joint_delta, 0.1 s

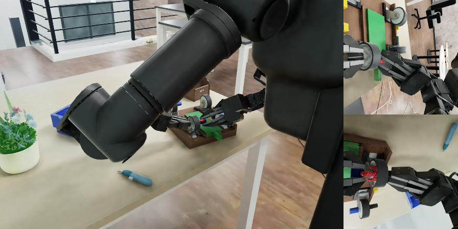R joints -41 -43 103 -139 -7 62 -33, 266 19 80, 68 54 -50, 66 -14 74, 16. L joints -16 56 -48 -100 25 -10 -59, 291 99 86, -18 -89 -43, -98 20 -1, 13. Camera -322 627 551, 69 -54 -47, -62 -79 0

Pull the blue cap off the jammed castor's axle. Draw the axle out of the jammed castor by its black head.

R491471468473458489537484 L500500500500500500500487
